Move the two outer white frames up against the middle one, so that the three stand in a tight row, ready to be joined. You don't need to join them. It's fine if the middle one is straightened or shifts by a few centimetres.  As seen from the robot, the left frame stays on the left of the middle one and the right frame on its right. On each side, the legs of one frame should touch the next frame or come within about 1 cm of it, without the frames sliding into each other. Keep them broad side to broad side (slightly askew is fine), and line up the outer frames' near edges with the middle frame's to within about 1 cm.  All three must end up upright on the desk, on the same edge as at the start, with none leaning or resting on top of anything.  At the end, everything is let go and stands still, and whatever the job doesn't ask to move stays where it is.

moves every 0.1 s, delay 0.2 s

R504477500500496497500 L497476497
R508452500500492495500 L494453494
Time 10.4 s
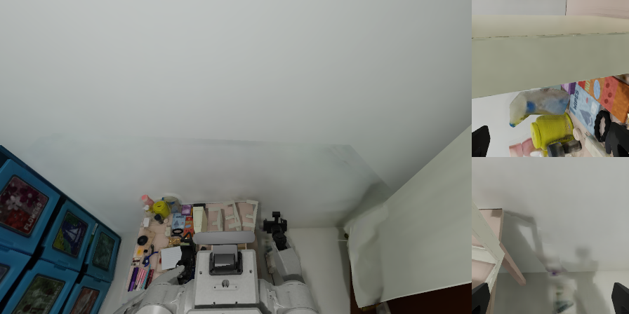C549 R548804382502559581600499498089e571795234 L422804356498537593503593463089e349758231

R509433503502487492500e566479528 L496438494500503502500e477465501
R507431504502485490500e602456541 L499442493497506504500e477463504
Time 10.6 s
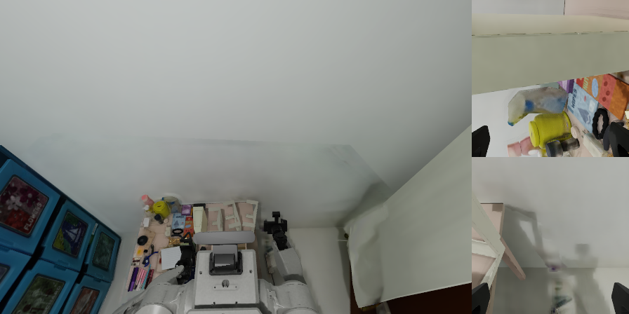C549 R549798381499562579600497503089e575794237 L421796356497537593504593463089e346753231

R501442500499481487500e618436545 L502452493496508505500
R501438498498477484500e628416552 L506460494494509507500
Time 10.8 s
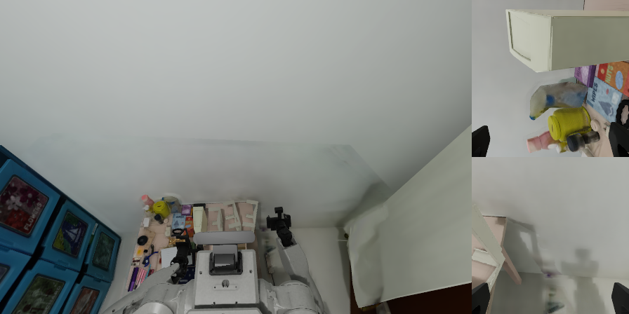C549 R550788383497559581599494508089e584791241 L419783356499538592500592462089e341746233

R498440498498473482500e631400555 L506473497493510508500e483472515
R496441498498469480500e632383559 L508480499494511508500e492484507
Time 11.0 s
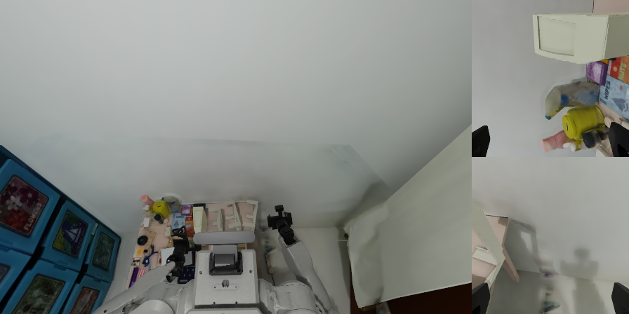C549 R551785382495560580599491514089e594786244 L420775355503542591495591458089e336739236

R494447497498466477500e631365562 L509487498495509506500
R491452496497463475500e628349566 L510494498494509506500
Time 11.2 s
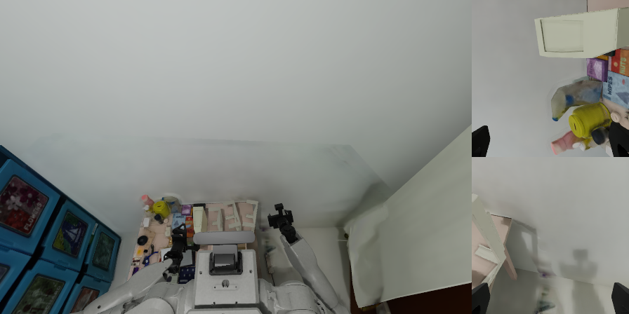C549 R551781383492560579597487520089e603781248 L420769356506545589485589456089e333734239

R488458495497460474500e623334570 L512495502495510507500e495497516
R486464494496457472500e614324574 L512497503495510507500e498505515
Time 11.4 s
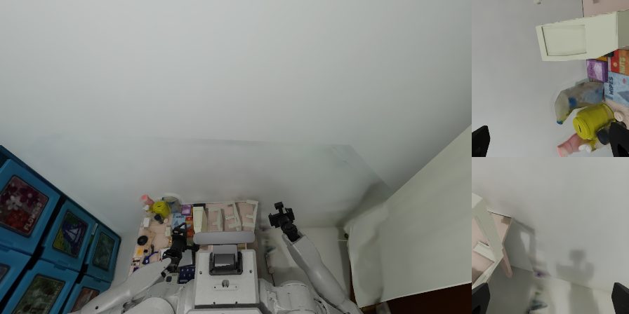C549 R551777383490561579595482526089e611774251 L422769355509551586480585451089e332732241

R485469494496455470500e603322575 L513496505495509507500
R484474493495453468500e590329573 L512493509497509507500
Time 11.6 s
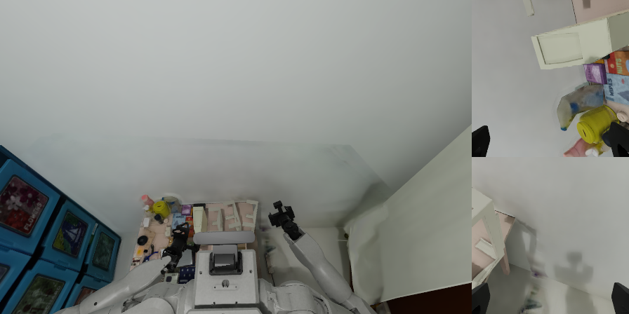C549 R549775384485561578591477536089e620765256 L425770354513557581470580448089e331731246

R485477492495451466500e577343570 L514493510497510508500e494494536
R487480492495451465500e564358565 L514494509497509508500e498503530
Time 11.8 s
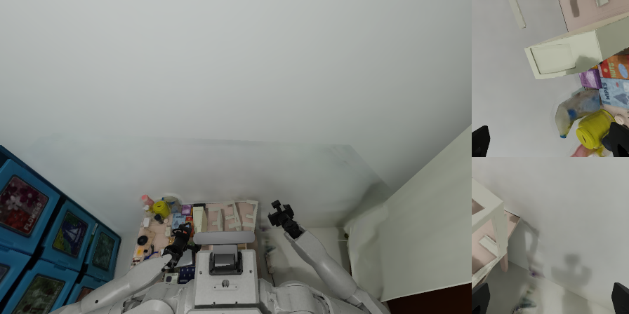C549 R547774384481562576587474542089e625759260 L427770355515560579465578448089e330730250

R491483491496451463500e551377559 L517495509496510508500e504516528
R495486492496452463500e539396552 L519494512495512509500e507526531
